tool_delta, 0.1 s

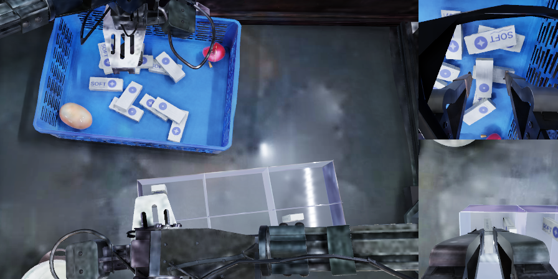R -54 648 -15, -15 99 -2, -12 0 99, 7. L -115 688 334, 0 100 -1, -3 1 100, 39. Camera 729, 4 97 24, 100 -4 0

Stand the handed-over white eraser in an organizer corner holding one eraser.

R495500518500498500493 L497494514501500502501
